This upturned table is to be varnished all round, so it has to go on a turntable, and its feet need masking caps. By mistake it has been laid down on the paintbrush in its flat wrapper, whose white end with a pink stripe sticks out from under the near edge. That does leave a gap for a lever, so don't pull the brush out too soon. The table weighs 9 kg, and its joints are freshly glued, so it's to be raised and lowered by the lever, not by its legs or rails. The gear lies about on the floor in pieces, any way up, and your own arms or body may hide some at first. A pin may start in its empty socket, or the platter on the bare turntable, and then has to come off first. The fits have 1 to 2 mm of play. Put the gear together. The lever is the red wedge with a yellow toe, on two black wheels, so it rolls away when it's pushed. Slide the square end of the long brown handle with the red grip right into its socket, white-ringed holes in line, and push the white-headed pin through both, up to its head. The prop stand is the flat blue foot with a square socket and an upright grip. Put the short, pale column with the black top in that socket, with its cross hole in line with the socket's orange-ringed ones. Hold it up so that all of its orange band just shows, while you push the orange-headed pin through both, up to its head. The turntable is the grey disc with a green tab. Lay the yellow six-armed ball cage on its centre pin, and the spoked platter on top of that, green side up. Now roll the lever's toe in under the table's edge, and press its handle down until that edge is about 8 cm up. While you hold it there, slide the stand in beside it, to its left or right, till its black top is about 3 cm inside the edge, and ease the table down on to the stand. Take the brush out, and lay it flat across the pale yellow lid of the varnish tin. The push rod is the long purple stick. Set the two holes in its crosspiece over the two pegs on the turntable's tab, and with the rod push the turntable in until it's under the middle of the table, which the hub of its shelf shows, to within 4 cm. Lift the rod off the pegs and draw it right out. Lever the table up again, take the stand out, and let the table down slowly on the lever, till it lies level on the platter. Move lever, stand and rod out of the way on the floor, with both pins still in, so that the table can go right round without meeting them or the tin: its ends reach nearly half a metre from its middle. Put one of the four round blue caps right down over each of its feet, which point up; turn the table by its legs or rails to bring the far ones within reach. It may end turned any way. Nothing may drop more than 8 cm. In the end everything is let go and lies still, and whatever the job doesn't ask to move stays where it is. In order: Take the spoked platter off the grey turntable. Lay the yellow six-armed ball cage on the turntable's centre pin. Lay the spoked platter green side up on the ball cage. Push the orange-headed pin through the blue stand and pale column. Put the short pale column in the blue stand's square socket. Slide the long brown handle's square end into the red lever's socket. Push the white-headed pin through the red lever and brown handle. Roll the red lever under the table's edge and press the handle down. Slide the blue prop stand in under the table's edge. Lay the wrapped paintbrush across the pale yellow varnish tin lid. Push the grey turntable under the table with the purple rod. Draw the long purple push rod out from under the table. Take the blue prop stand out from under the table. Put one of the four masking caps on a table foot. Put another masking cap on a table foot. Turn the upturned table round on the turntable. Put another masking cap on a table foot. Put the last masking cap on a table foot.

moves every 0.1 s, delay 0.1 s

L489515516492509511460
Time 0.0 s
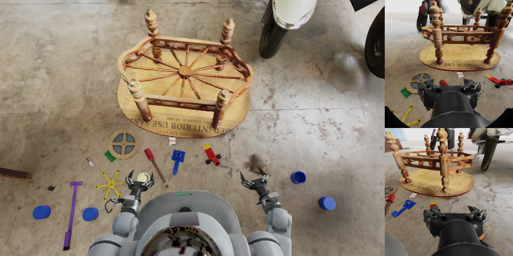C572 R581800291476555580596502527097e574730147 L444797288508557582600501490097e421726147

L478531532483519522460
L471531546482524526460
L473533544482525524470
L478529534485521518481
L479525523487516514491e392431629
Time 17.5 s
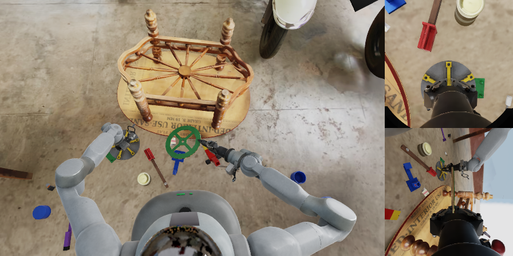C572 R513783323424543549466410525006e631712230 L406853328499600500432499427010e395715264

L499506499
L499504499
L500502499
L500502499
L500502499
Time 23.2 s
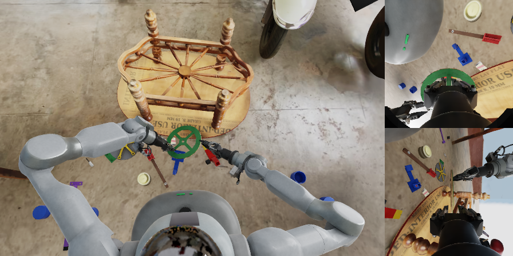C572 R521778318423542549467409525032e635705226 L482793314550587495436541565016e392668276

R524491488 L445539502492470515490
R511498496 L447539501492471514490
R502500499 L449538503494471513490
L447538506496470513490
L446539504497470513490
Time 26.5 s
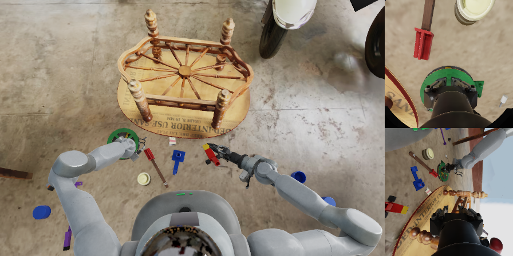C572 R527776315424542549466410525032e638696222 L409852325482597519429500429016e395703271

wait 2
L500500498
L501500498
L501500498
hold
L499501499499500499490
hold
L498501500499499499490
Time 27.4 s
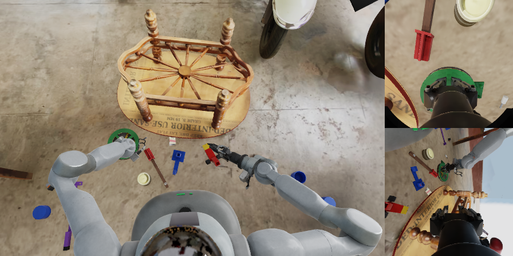C572 R527776315424542549466410525032e638696222 L409853325483597518429500429016e395703271

hold
L499501500499500499490
L500502499498500499490
L500502499498500499490
L500501499
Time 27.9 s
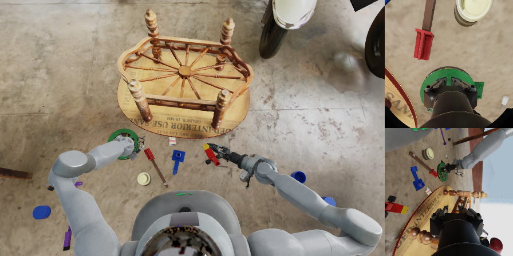C572 R527776315424542549466410525032e638696222 L409853325484598515430500429016e395703271

hold
hold
hold
R518515495490509512505 L500501499500500500514
R537529490480519525505 L500501499500500500512
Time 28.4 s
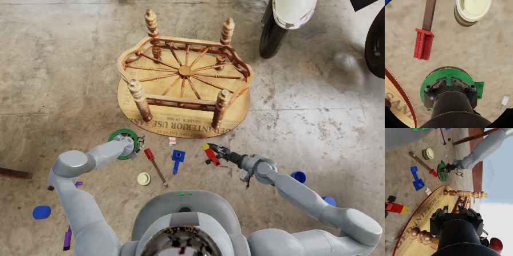C572 R527774315422537550476408530033e638697221 L409853325485598515430500429017e395703271

R552546486475524526500 L500501499500500500510
R551546486476524525500
R547542486478525524500 L503483497
R545542486479526523500 L505465495
R542540485480527521500 L495463490499509503522
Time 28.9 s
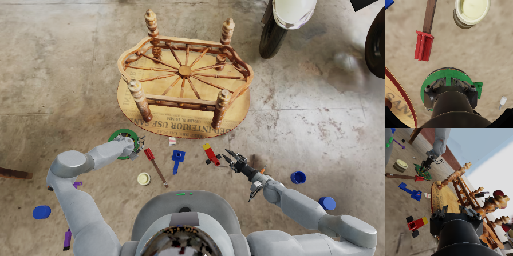C572 R552794309435526571539431561036e638700216 L410847324484598515430500429026e392700270

R541539485481527519500 L486473482498517507522
R538537485482527518500e495515483 L467490468496528513515
R538536486482528517500e495513483 L454500464495537517500
R537531489483528516500 L446505460493539519500e490491492
R535528490484528515500 L446505460492539519500e492495493
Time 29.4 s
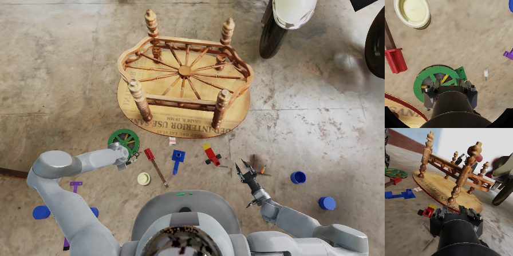C572 R575812302467536587585470544036e636706210 L392841312471593523406477475047e387690269

R533529489484528514500 L447504462490537520500
R531528489483527513500 L446504461489537521500
R530527490483527511500 L446503465488537522500
R530526491484527510500e497506489 L445503463487535523500
R530525491484527509500e496508489 L445504463486534524500e512518506
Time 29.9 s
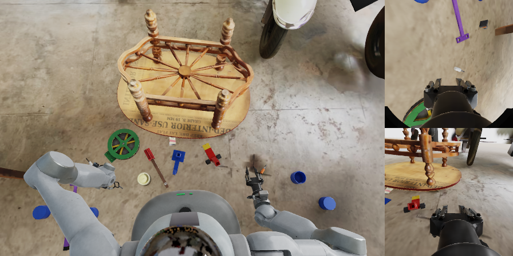C572 R594828295502559581600498499036e635708207 L365843295455583532428445542047e388692269

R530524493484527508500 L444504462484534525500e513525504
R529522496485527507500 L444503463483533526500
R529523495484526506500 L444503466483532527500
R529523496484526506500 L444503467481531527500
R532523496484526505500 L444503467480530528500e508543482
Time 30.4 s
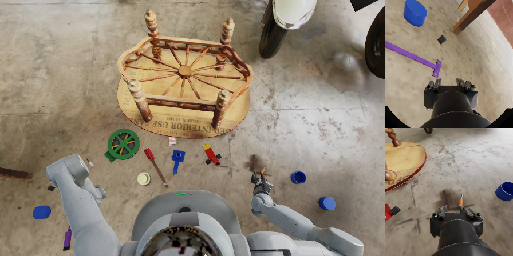C572 R610842288526582550587502451036e633712206 L337845277440570540494447584047e396707269

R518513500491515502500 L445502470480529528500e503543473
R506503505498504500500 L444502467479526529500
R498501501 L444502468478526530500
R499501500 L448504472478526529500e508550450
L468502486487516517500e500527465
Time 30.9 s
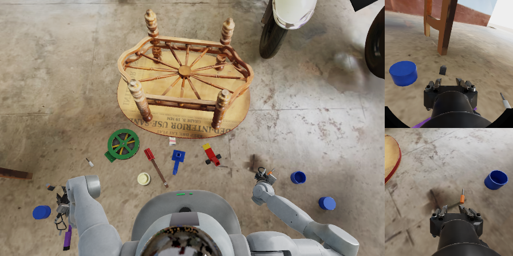C572 R614845288530587540580499440036e632715208 L310847260429552548554495584047e400727257

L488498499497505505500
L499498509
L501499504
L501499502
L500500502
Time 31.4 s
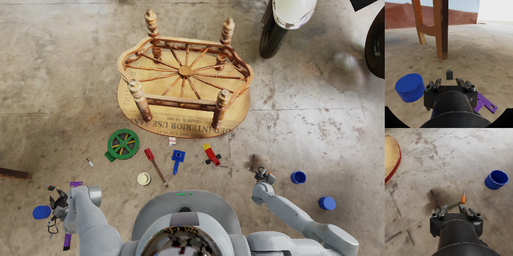C572 R614845288530587540580500440036e631715208 L306847259429550549557500582047e400733250

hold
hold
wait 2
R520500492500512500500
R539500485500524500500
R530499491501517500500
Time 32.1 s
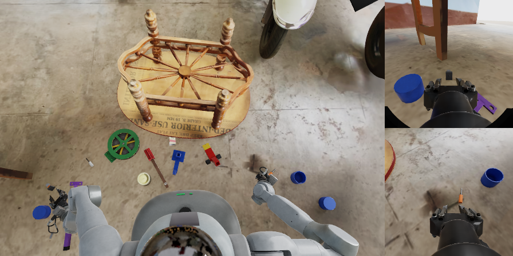C572 R621845284536587534569499428036e631716207 L306847260429550550557500582047e400733250

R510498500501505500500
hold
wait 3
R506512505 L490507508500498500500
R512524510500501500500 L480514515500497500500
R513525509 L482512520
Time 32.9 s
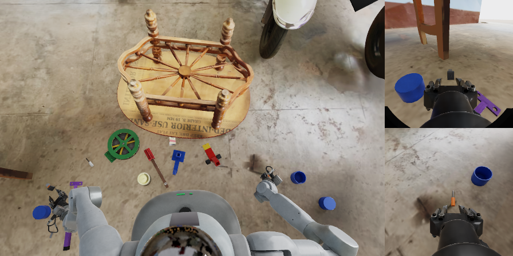C572 R626849286537587533566500425036e630717207 L302850261427551546554501584047e400734247

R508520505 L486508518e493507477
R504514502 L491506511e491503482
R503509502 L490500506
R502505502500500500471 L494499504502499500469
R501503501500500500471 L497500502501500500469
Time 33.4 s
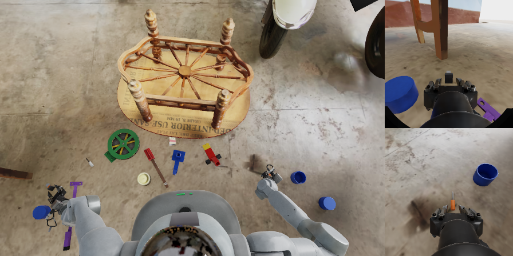C572 R629855288538587532565500424029e627723208 L299853266428550548555500583039e399738240

R500501501500500500480 L497499500500500500478
R499501500500500500494 L498499499500499500492
R499501500500500500494 L498499499500499500492
R499501500500500500494 L498499500500499500492
hold
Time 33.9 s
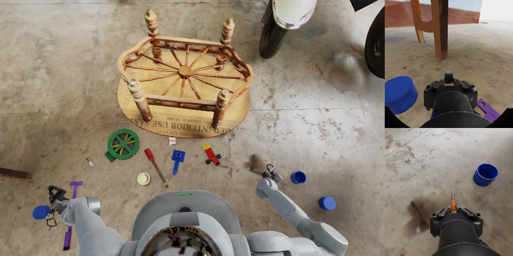C572 R629855288538587532565500424014e627722208 L298853266428550548555500583026e398736241

hold
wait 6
R498483500500499500490 L501481500
R497465501499498500490 L504463501501500499490
R483461514496490502490 L521467504504496494490
R469467527494483503490 L542483501505492488490
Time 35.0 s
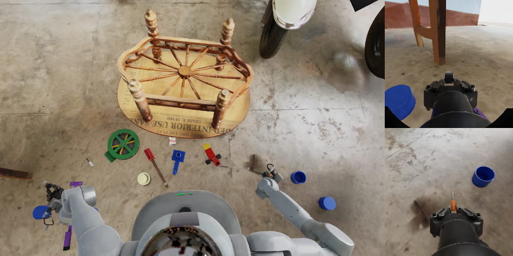C572 R626847288535588531569498428014e630719210 L300842269429551549554496584026e395726252

R455475535492478505490 L561495509508491483490e489454532
R448481535490474505490 L566496514510490482490e489457525
R445484534491472506490e493510519 L568497513509489482490
R441488530492471507490e491513520 L570498516509488481490
R437492526493470508490 L569497517509488481490
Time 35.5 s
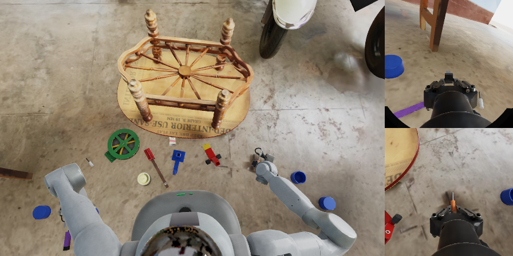C572 R599838305511596526595498468014e630717221 L332840276438564546534468589026e391706266

R437494525494469509490 L569497516509488482490
R436499516495468509490 L569497517508488482490e505478515
R436501514496467509490e496475562 L570497519508487481490e508480516
R438504509497466509490e493469566 L570495521507488482490
R441508504498464509490e485478558 L570496519507488482490
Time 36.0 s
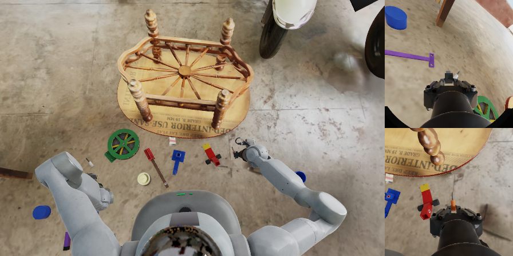C572 R565834317480596519596515525014e625716240 L366838285451575543500450587026e391694271

R441511499500465510490 L570496520507487482490
R438511499502466511490 L568496519506486483490
R437512498504468513490 L569495521505486483490
R436512498506469514490 L569495521505485483490
R440518489507470514490 L569495521504485483490
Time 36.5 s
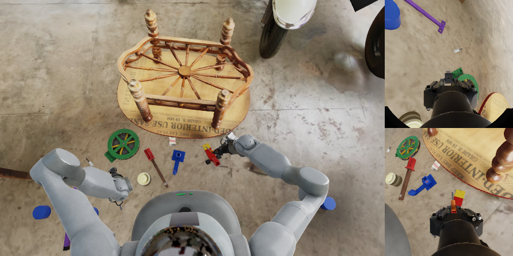C572 R533839318451587504558529576014e613715260 L399836293464584540463448577026e390690272

R440521485509471514490 L569495521504485483490
R447522482508476512490 L570496520503485483490
R452522481506480511490 L570496519502485483490
R466518484503489506490 L570496520502485483490
R478515486 L569496520502484483490
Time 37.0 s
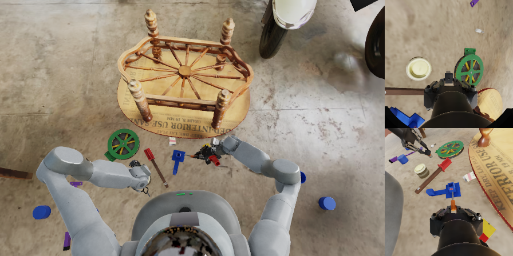C572 R507847312435576492519526595014e598724268 L434833303480591536429461559026e394693274

R490507492 L568496520500484484490
R497503495 L567496521500484485490
L567495522500484485490e516524503
L566496520498483485490e517526501
L565497520498482485490
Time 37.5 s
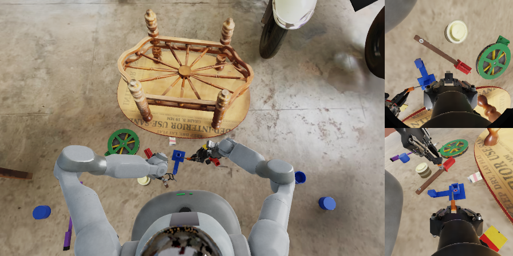C572 R504849310435576492519526595014e594726268 L468831311496595530407486535026e402701277

L566496522499483485490
L542507514499490491490
L519516508499495496490
L503515502
L501506500
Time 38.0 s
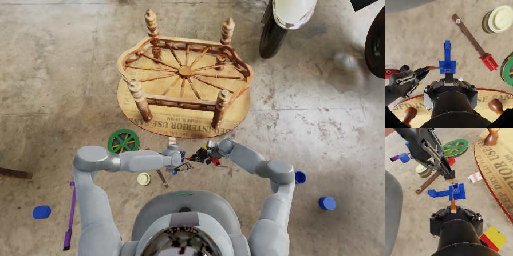C572 R504849310435576492519526595014e594726268 L486834318505596529402499519026e410709278

L503500500
L502500499
L502501499
L502501499
L502500499
L502500499
L502501499
L502501499
L502500499
L502500499
L502501499
L502501499
L502500499
L502500499
L502501499
L502501499
L502500499
L502500499
L502501499
L502501499
L502500499
L502500499
L502501499
R500500503 L504502500500501501490
R501500506 L505504501500501503490
R500500506 L504504501
